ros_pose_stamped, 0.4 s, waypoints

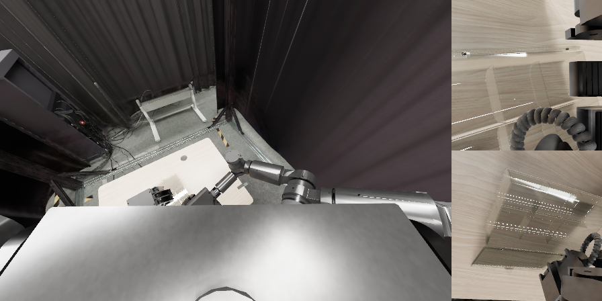R 184 150 140, 33 41 -85, 38 -88 -28, 123, tips -62 -29 152, -102 -168 146, -78 -190 142, -6 -89 63. L 210 307 101, 5 -18 -98, 81 -56 15, 7, tips -57 98 111, -55 111 110, -30 129 117, -11 105 31. Base. Camera 59 -1 796, 57 0 -82, -1 -100 0
right_pose: {position: {x: 0.1844, y: 0.1496, z: 0.1399}, orientation: {x: -0.948, y: -0.162, z: -0.204, w: 0.181}}
right_gripper: {position: 0.1229}
right_thumb: {thumb_x: -0.0617, thumb_y: -0.0291, thumb_z: 0.1520}
right_index: {index_x: -0.1019, index_y: -0.1683, index_z: 0.1463}
right_middle: {middle_x: -0.0782, middle_y: -0.1896, middle_z: 0.1421}
right_ring: {ring_x: -0.0056, ring_y: -0.0894, ring_z: 0.0626}
left_pose: {position: {x: 0.2099, y: 0.3070, z: 0.1007}, orientation: {x: 0.883, y: 0.459, z: -0.019, w: 0.095}}
left_gripper: {position: 0.0074}
left_thumb: {thumb_x: -0.0571, thumb_y: 0.0977, thumb_z: 0.1109}
left_index: {index_x: -0.0553, index_y: 0.1105, index_z: 0.1101}
left_middle: {middle_x: -0.0297, middle_y: 0.1290, middle_z: 0.1171}
left_ring: {ring_x: -0.0113, ring_y: 0.1046, ring_z: 0.0313}
base: {forward: 0.0000, left: 0.0000, turn_left: 0.000}

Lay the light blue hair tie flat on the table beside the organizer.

right_pose: {position: {x: 0.1843, y: 0.1496, z: 0.1399}, orientation: {x: -0.948, y: -0.163, z: -0.204, w: 0.181}}
right_gripper: {position: 0.1238}
right_thumb: {thumb_x: -0.0618, thumb_y: -0.0293, thumb_z: 0.1520}
right_index: {index_x: -0.1018, index_y: -0.1682, index_z: 0.1463}
right_middle: {middle_x: -0.0778, middle_y: -0.1890, middle_z: 0.1423}
left_pose: {position: {x: 0.1593, y: 0.4055, z: 0.0821}, orientation: {x: 0.764, y: 0.643, z: -0.044, w: 0.016}}
left_gripper: {position: 0.0078}
left_thumb: {thumb_x: -0.0570, thumb_y: 0.0975, thumb_z: 0.1113}
left_index: {index_x: -0.0554, index_y: 0.1108, index_z: 0.1103}
left_middle: {middle_x: -0.0295, middle_y: 0.1284, middle_z: 0.1167}
